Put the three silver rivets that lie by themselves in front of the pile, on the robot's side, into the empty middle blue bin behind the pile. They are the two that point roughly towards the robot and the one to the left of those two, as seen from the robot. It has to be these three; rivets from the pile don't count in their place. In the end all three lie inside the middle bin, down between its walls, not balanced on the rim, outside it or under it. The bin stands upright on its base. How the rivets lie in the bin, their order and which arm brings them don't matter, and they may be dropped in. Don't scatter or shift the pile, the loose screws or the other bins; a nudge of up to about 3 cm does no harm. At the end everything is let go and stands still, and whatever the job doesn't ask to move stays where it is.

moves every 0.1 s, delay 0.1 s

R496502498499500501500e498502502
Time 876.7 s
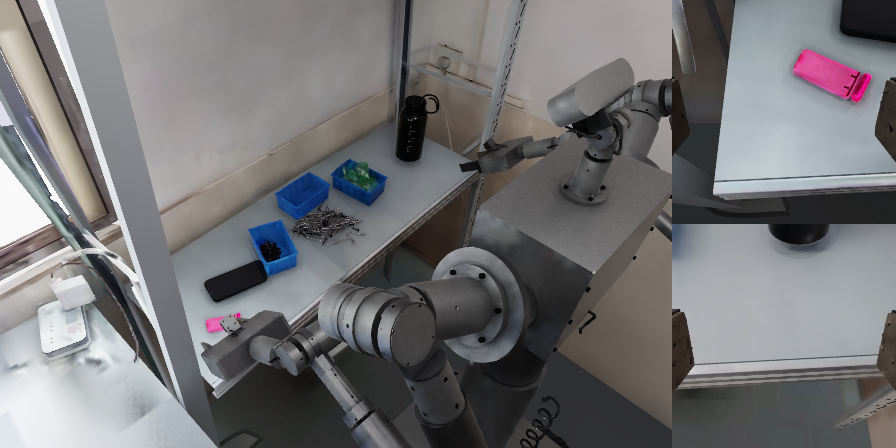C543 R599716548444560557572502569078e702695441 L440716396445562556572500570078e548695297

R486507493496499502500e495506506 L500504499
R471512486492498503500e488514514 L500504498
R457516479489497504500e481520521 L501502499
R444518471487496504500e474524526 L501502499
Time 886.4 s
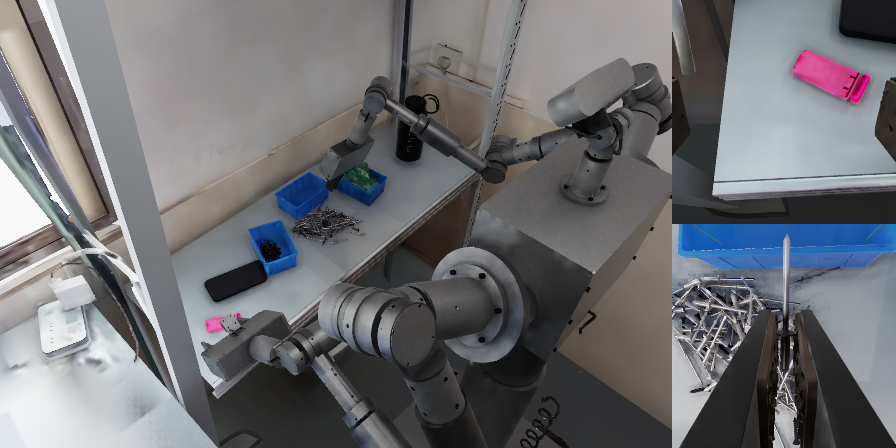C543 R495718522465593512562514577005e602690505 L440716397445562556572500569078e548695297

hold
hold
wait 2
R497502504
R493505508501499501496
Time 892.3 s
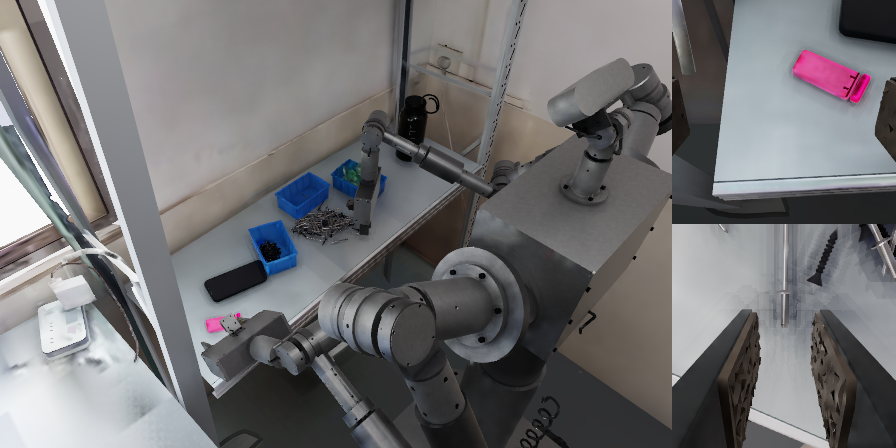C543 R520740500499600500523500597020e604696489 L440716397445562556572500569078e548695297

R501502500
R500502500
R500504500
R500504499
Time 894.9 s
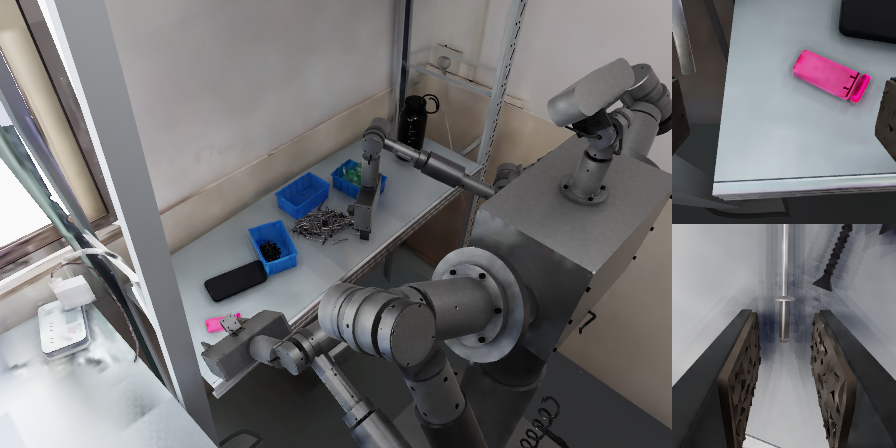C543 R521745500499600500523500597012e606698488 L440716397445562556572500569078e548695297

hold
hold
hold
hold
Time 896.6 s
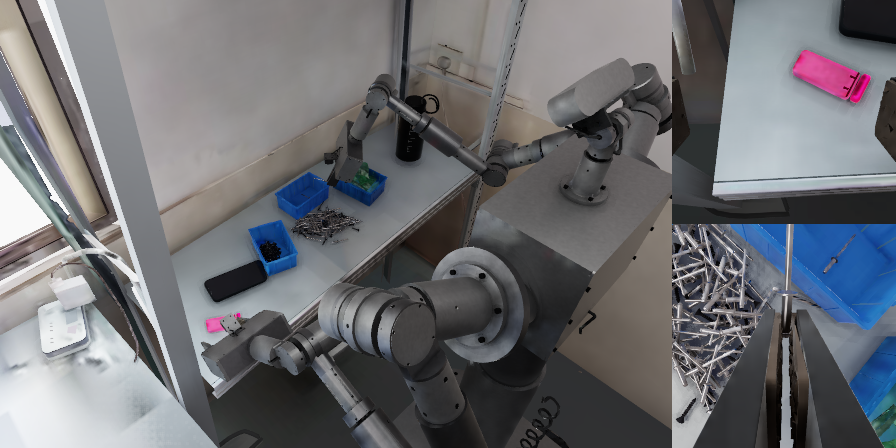C543 R496718524464593512500488599002e602690503 L440716397445562556572500569078e548695297

hold
hold
R496503504
R492506508501499501499
R491506509
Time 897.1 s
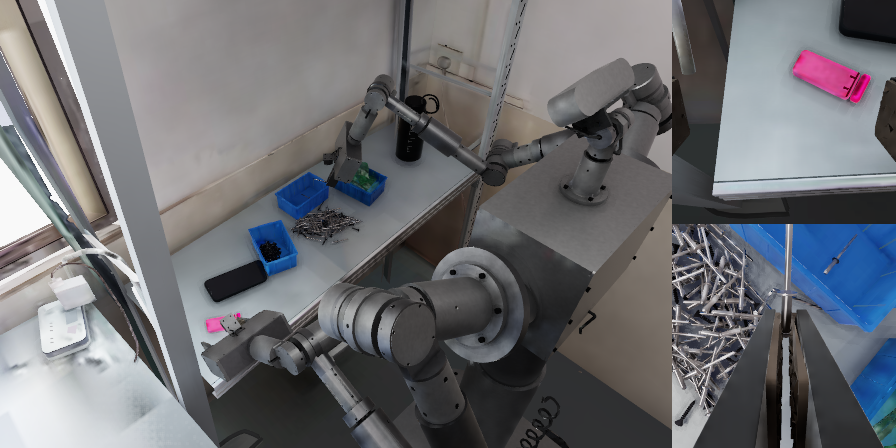C543 R495719525464593512500488599002e602690503 L440716397445562556572500569078e548695297

R491506509501499501499
R491506508
R495503505
R496504505500500501499
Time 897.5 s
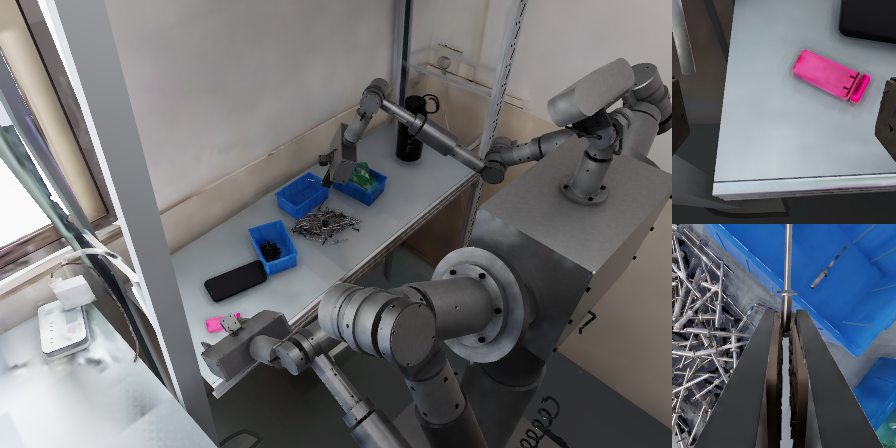C543 R492722529463592512499486599002e601689504 L440716397445562556572500569078e548695297

R492505508500499502499
R491506509
R492507509501499501499
R491506508
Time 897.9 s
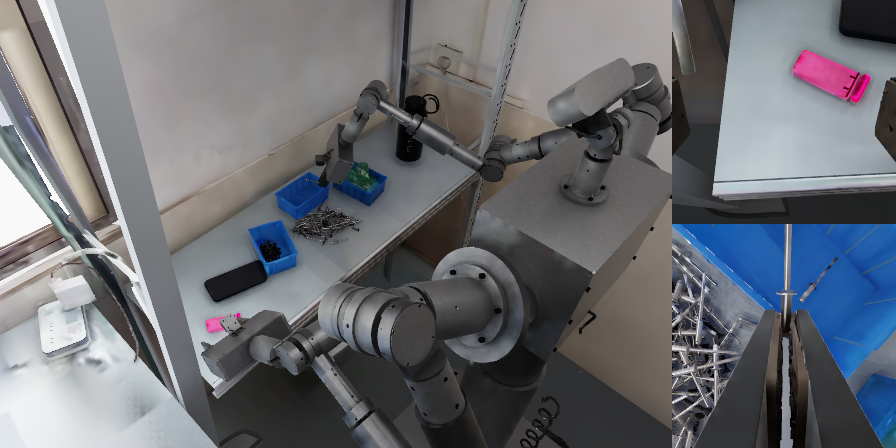C543 R489724532461591512498486599002e601688505 L440716397445562556572500569078e548695297

R495503505
R495504504500500501499
R493507506e497499496
R492509507501499501499e496498496
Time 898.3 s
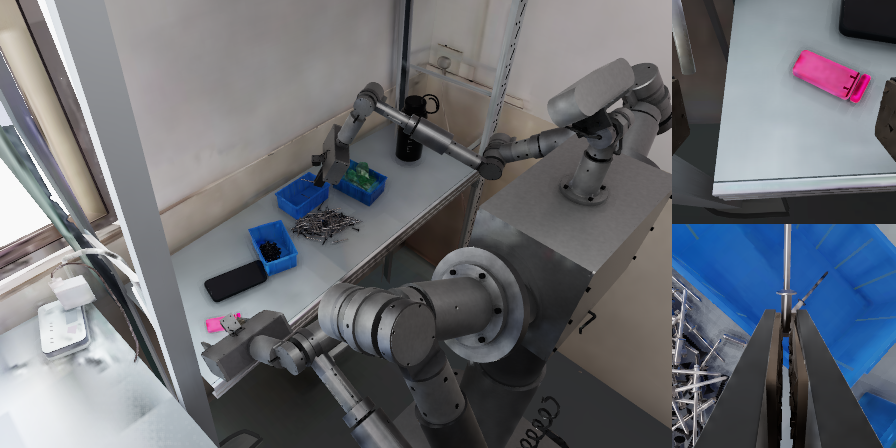C543 R486726535460591513498485599002e600687505 L440716397445562556572500569078e548695297

R492509508
R492508506
R493510504
R494512503
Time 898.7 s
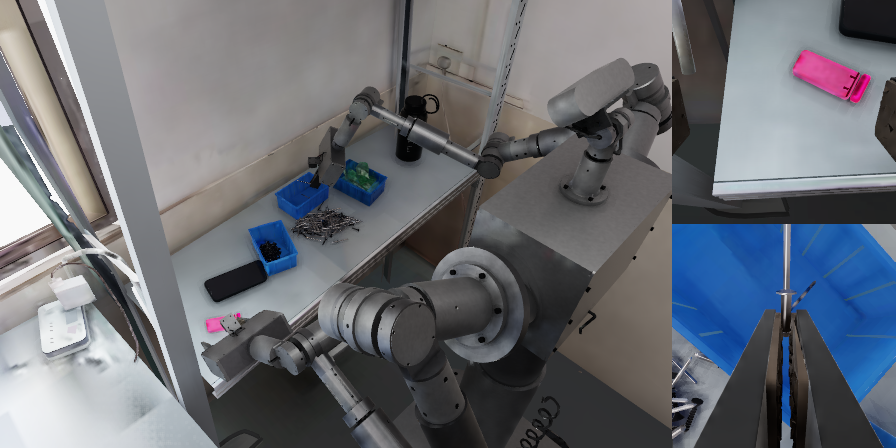C543 R482731538459590513497484599002e598686505 L440716397445562556572500569078e548695297

R495512503
R495512503
R495512502
R497507501500500501516
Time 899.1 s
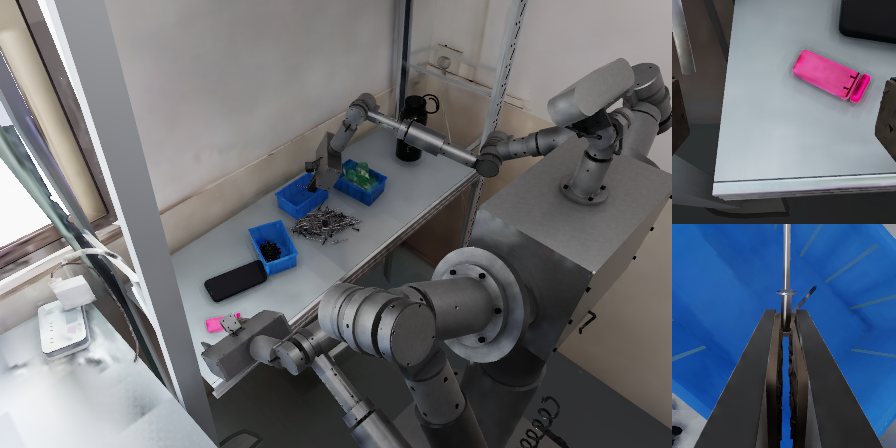C543 R480736539459590513497484599002e597685505 L440716397445562556572500569078e548695297

R499501500500500501516
R500500500500500500506
hold
hold
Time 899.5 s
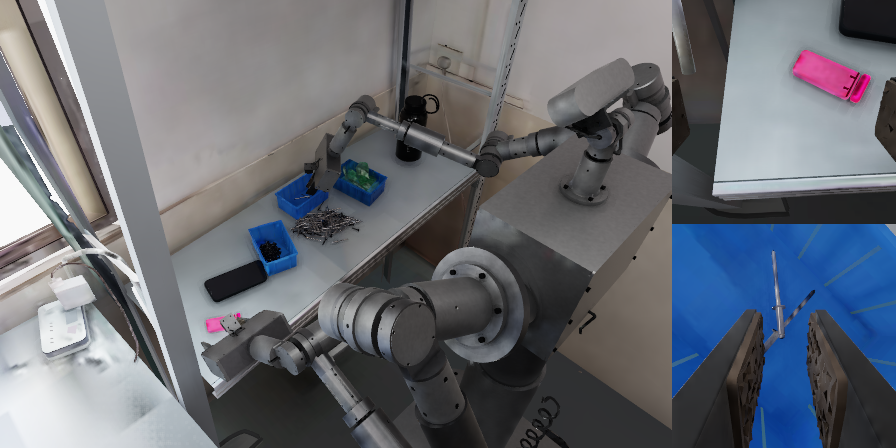C543 R480737540458590513497484599017e597685505 L440716397445562556572500569078e548695297

hold
R507482496
R515464492
R527463487
R536468482
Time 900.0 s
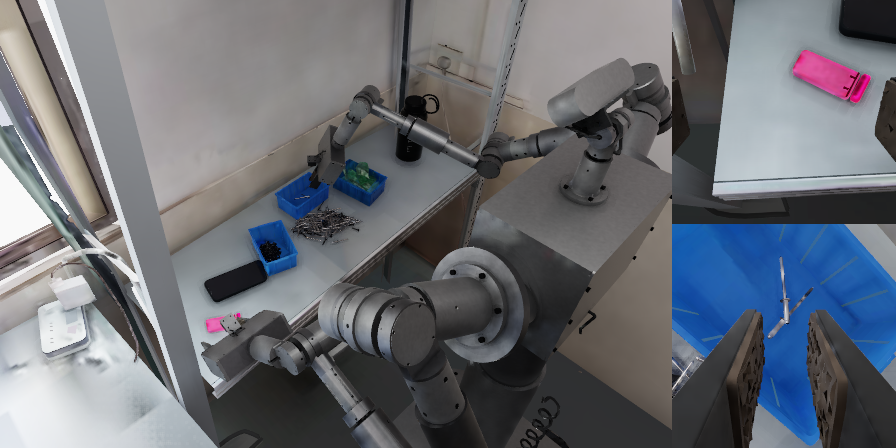C543 R484726537458590513497484599017e599686505 L440716397445562556572500569078e548695297

R522483489
R506498498
Re499501495
Re498500495
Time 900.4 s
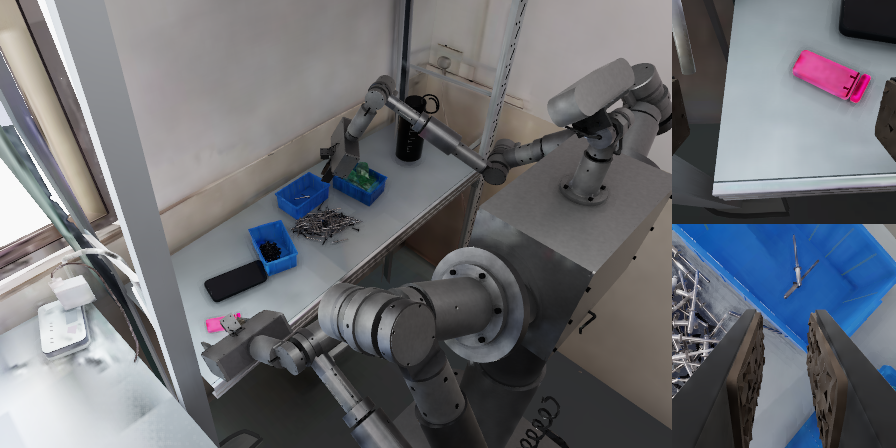C543 R491720533458590513497484599017e603690504 L440716397445562556572500569078e548695297

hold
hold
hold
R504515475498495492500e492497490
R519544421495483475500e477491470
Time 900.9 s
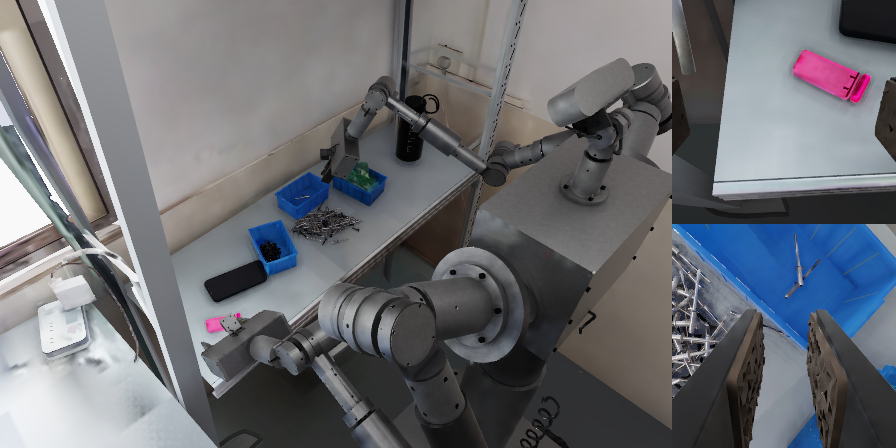C543 R492722532460591512496485599017e601690501 L440716397445562556572500569078e548695297

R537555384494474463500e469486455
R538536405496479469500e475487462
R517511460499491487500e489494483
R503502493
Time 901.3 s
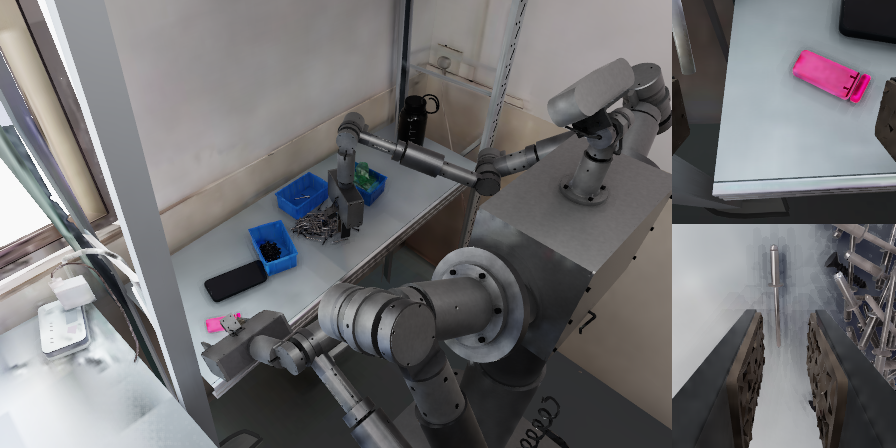C543 R505739495500600500465500594017e593687488 L440716397445562556572500569078e548695297

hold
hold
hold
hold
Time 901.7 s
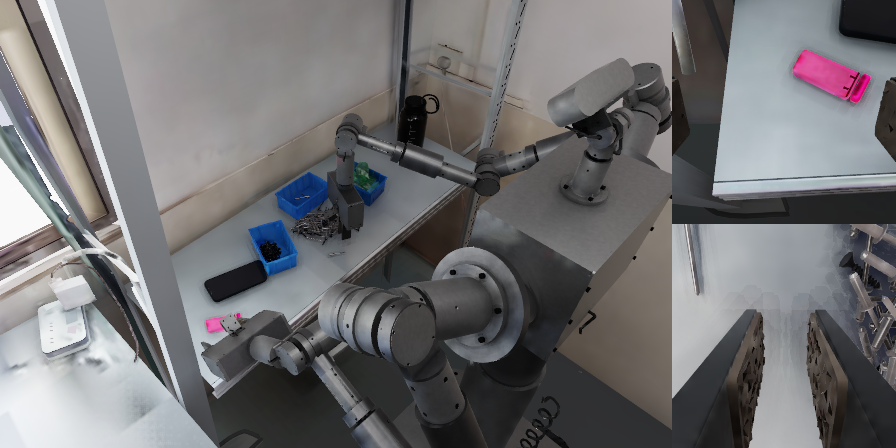C543 R505739494500600500464500593017e592686488 L440716397445562556572500569078e548695297

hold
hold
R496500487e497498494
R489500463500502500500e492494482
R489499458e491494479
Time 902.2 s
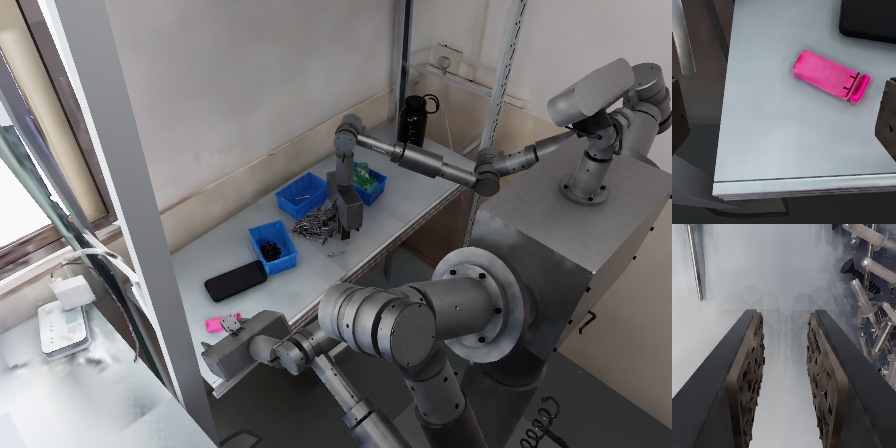C543 R504739491500600500465500594017e592686486 L440716397445562556572500569078e548695297

R495499478e496497489
R499500495
hold
hold
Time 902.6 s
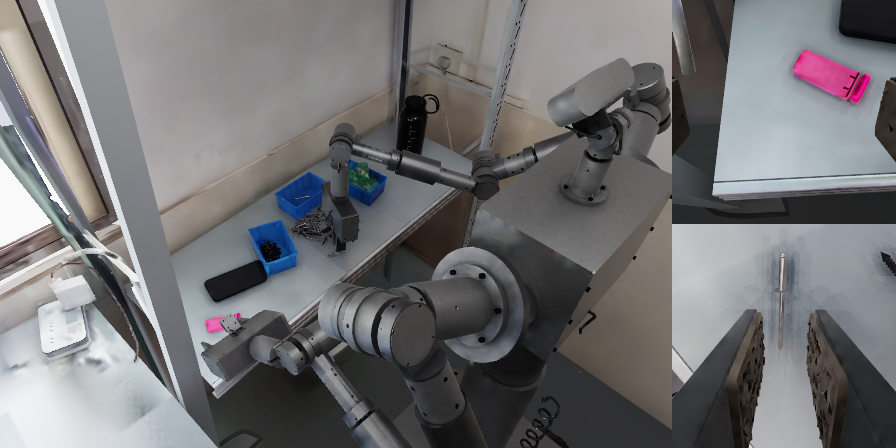C543 R502739482500600500465500594017e590684482 L440716397445562556572500569078e548695297

hold
R500502499500501500500
R500503499
R501504500
R501503500
R501502500500501500500
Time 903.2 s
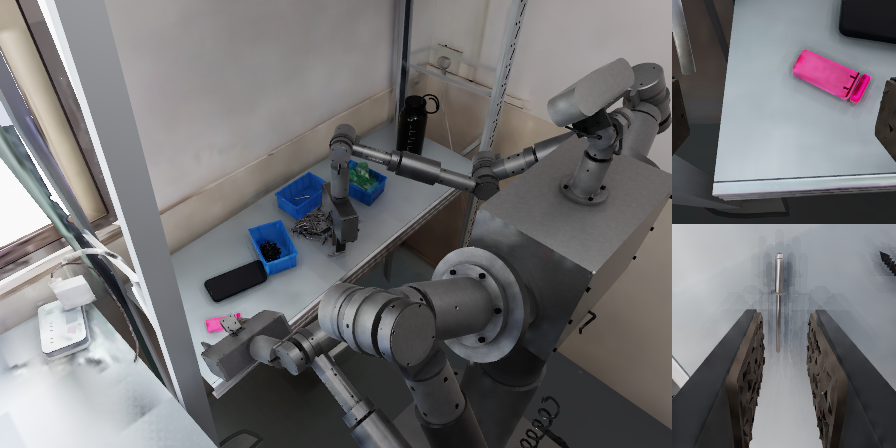C543 R502740482500600501466499594017e590684482 L440716397445562556572500569078e548695297

R500503499
R500504499
R501503499
R501503500500501500500
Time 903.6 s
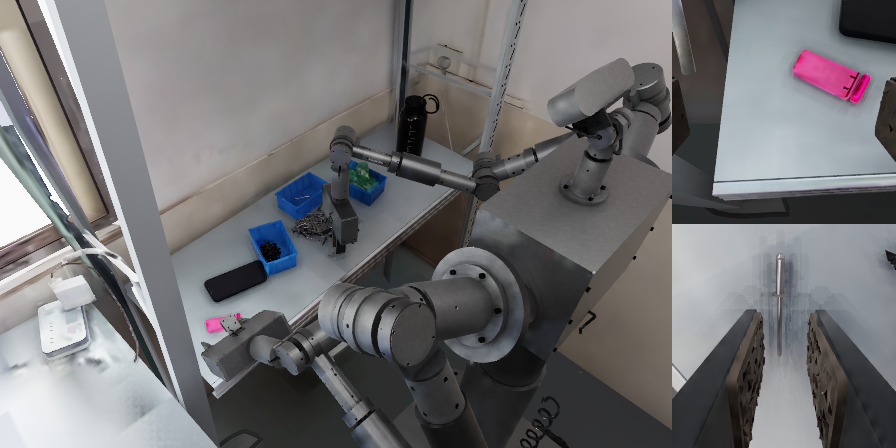C543 R502741482500600500467500594017e590685481 L440716397445562556572500569078e548695297

R500503500
R501504499
R501502499
R500503500e500500505
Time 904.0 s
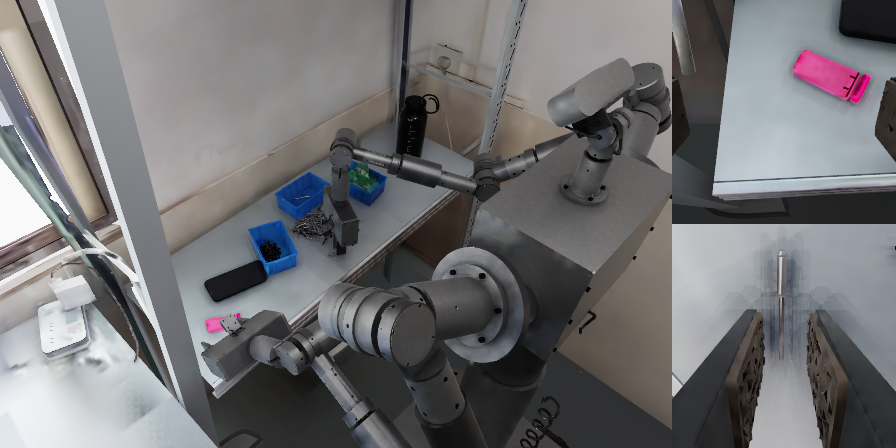C543 R502742482500600500468500595017e591685481 L440716397445562556572500569078e548695297

R500504500e500500506
R500504499
R500502501
R500502501
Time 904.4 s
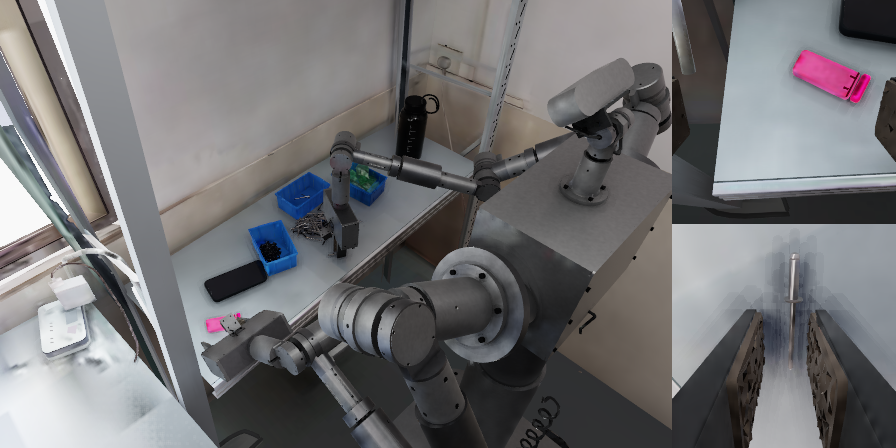C543 R502744481500600500467500595017e591686482 L440716397445562556572500569078e548695297

R500504500
R500504500
R500502500
R500502500
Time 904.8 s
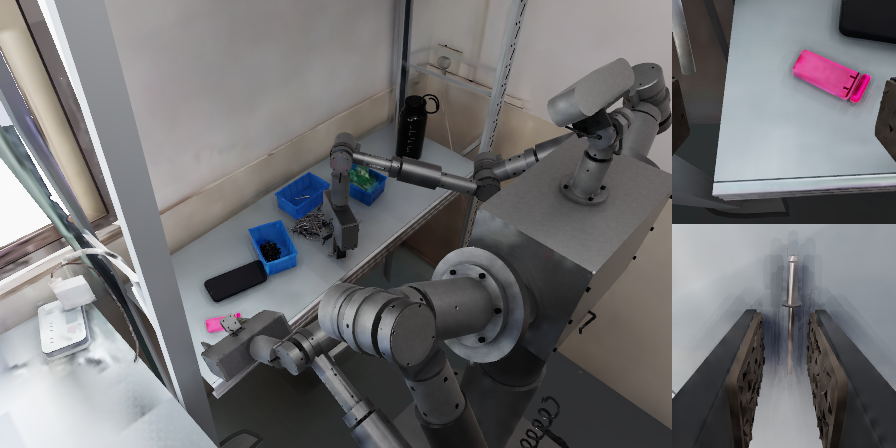C543 R502745481500600500467500595017e591686482 L440716397445562556572500569078e548695297

R500504500
R500504500
R500500500
R500500500
R500501500
R500499500
R501498500
R501498501
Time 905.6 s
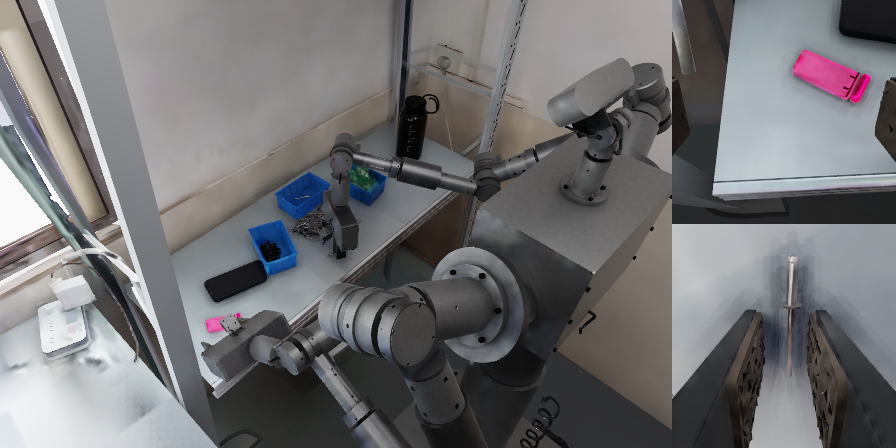C543 R502745481499600500467499595017e591686482 L440716397445562556572500569078e548695297

hold
hold
R500500500500500500483
R500500500500500500483
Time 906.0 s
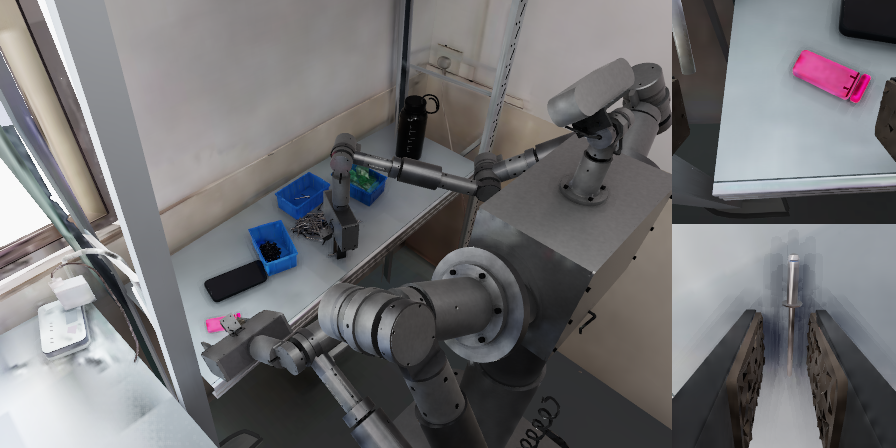C543 R502745481499600500467500595009e592686482 L440716397445562556572500569078e548695297

hold
hold
hold
R500489500
R500478500
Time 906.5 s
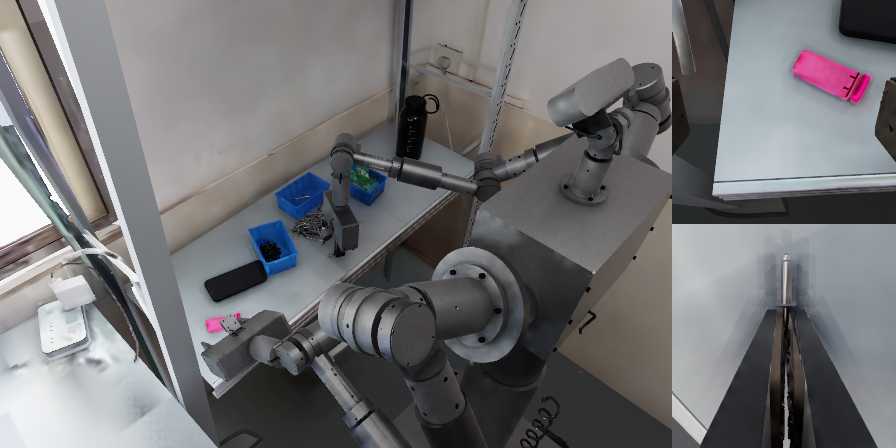C543 R503745481500600500467500595001e592686482 L440716397445562556572500569078e548695297

R495475517502500505500
R491474535503500511500
R491475542503501512500
R491476540504501512500
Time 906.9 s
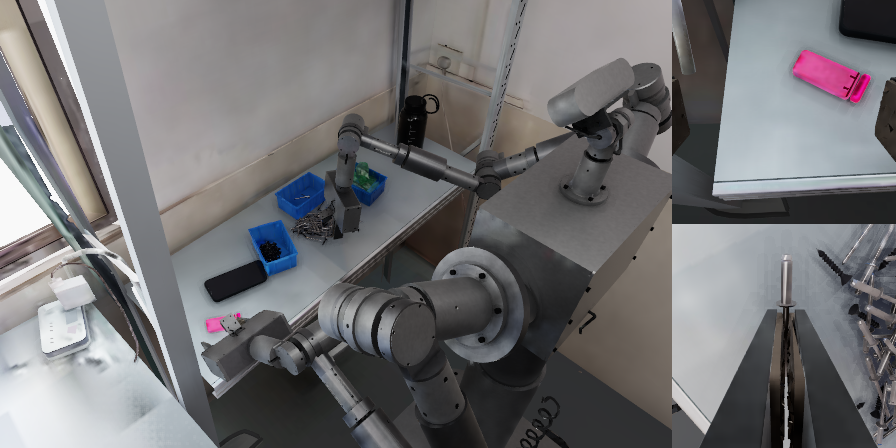C543 R500734490490599503468494595001e593687486 L440716397445562556572500569078e548695297

R491476540504500512500
R490474540504500512500
R491475541503501512500
R491476540503501512500
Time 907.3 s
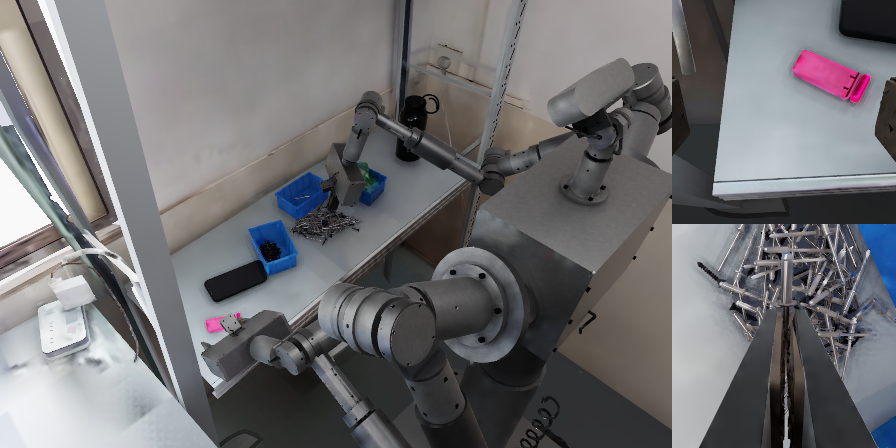C543 R496723507472596509470483594001e598690493 L440716397445562556572500569078e548695297

R496487523502501506500
R500497507
hold
hold
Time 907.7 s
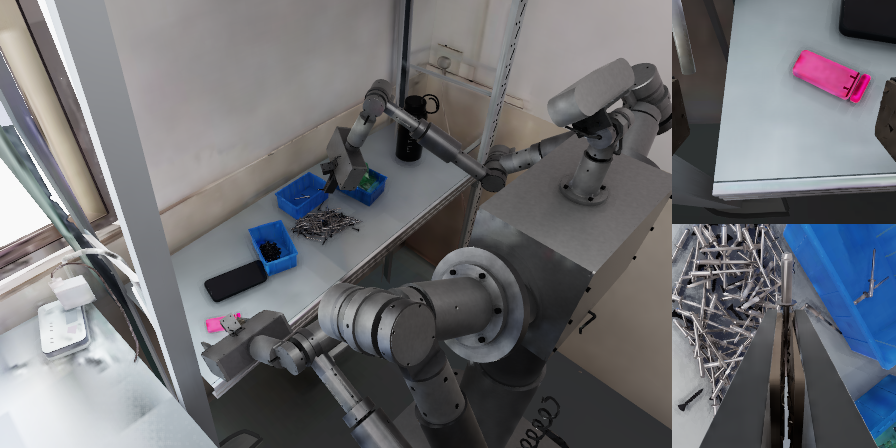C543 R494718516464593511473478594001e600691497 L440716397445562556572500569078e548695297

hold
R497502504500499501500
R494504509
R493505511501500501500
R493505511
R494504510
